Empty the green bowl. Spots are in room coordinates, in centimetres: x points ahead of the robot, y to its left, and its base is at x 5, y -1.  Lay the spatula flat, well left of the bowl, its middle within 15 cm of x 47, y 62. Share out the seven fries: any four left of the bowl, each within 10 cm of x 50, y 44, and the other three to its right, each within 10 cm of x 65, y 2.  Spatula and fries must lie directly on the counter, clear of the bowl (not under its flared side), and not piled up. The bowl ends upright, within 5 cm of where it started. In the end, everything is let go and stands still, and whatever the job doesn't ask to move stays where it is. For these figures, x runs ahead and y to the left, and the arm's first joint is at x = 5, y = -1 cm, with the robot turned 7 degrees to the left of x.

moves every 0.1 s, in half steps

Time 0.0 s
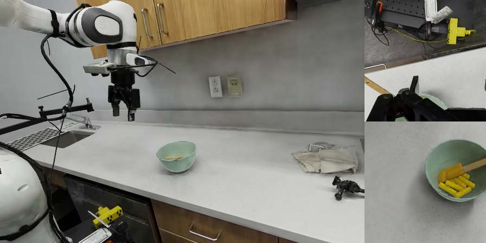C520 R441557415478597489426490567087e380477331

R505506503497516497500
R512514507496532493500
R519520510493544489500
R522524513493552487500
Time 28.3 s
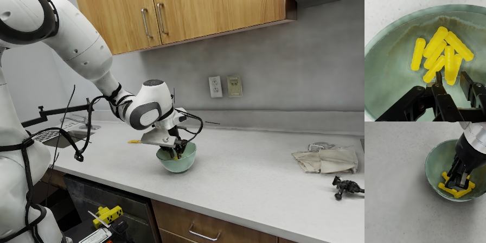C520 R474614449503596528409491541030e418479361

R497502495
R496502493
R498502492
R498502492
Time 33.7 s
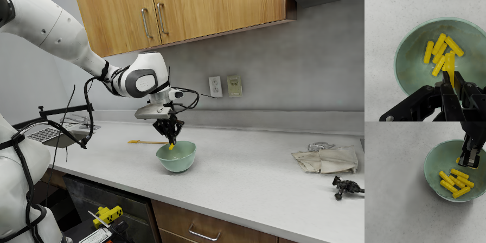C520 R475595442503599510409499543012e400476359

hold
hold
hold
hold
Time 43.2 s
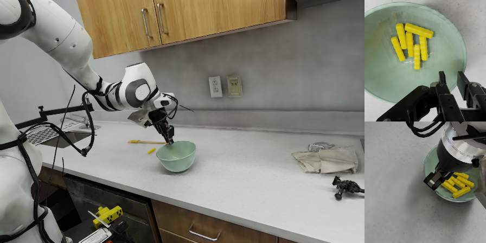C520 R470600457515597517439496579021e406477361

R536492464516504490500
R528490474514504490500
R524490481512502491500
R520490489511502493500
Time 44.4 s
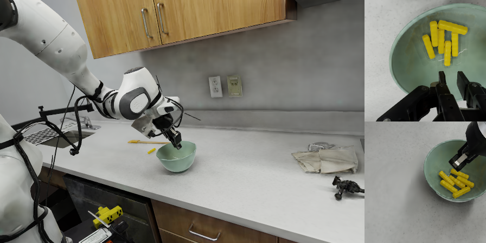C520 R478601445522594524443493582021e401476357

R505490517505498497500
R503490518505498497500
R503490518505498497500
R502492514
R499496513
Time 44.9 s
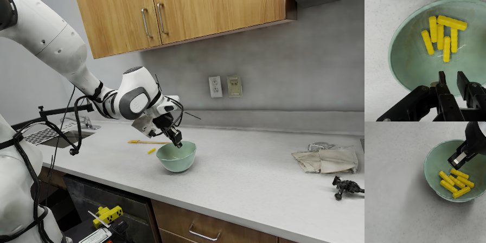C520 R479599446524594525443492582021e401476357

R496498509
R496500507
R497500505
hold
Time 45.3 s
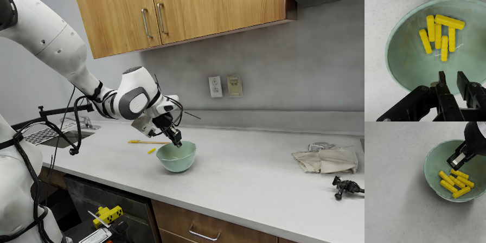C520 R479599446524593526442492581021e401476357

hold
hold
R506524507510496499500
R511548512520492497500
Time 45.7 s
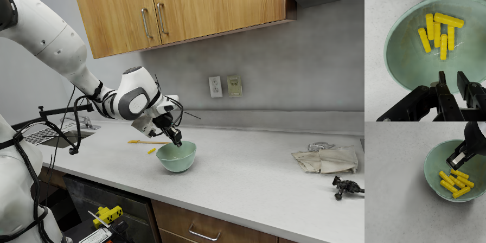C520 R479599447525592529442490581021e402476358

R514570515520490497500
R516584512514492498500
R516578514508494500500
R515566517507496502500
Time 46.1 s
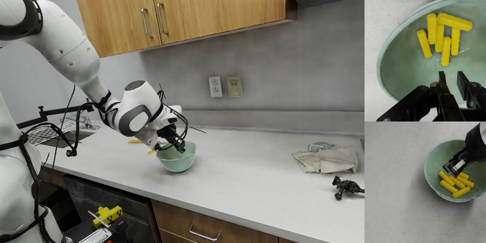C520 R481608448525589537439485578021e411478361

R513552519
R512540522
R514532523
R512524522
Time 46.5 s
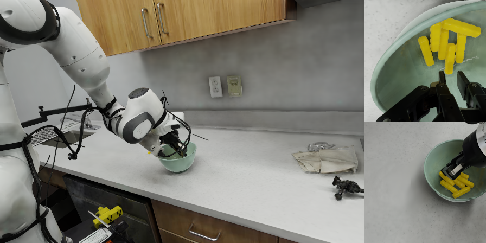C520 R482613449525589538439484577021e417480364

R512524522
R511524520
R511526520
R511526520
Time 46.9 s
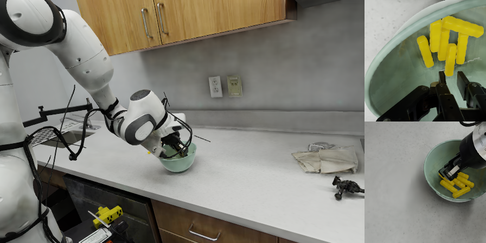C520 R482615450525589538438484577021e419481365

R508522516
R508518514
R507514513
R507512513
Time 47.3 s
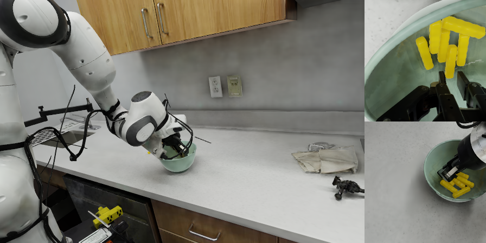C520 R483616451524589538438484577021e421482366

R507510511
R505510511
R504508507
R502504506
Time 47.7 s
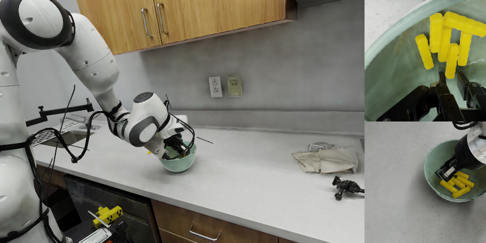C520 R484618452524589538437484576021e422482367

hold
hold
hold
R497498497
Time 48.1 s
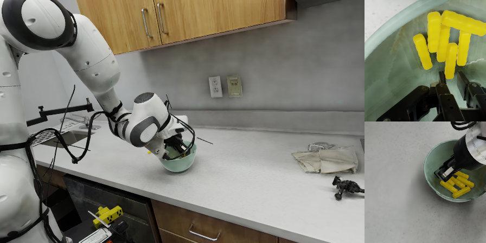C520 R484618453524589539438484577021e423483368

R499498496
R499498496
R499498496
R499498496
R499498496
R499498496
R499498496
R499498496
R499498496
R499498496
R499498496
R499498496
R499498496
R492504494
R487510491
R482514488
R480516487
R483512492
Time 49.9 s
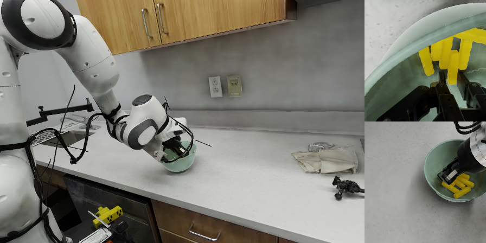C520 R482619450524589538438484577021e423483368

R487508499
R491504504
R493502506
R493502506
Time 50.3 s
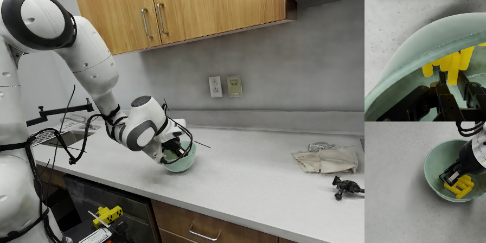C520 R481620450524589538438484577021e423483368

R493502506
R495502505500500500478
R495502505500500500478
R499502502500500500481
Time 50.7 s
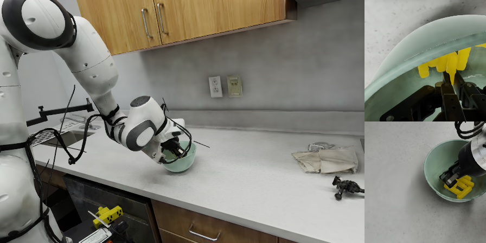C520 R480620451524589538437484576011e422483368

R502502499500502500489
R505502497500502500489
R503502497500502500489
hold
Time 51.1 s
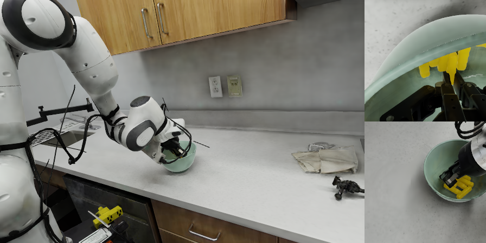C520 R481620451524589538438484577011e422483368

hold
hold
hold
R493478489495498503490
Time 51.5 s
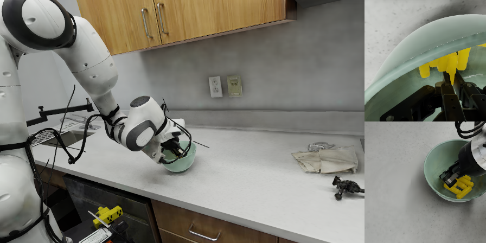C520 R481620450525589538438484577011e422483368

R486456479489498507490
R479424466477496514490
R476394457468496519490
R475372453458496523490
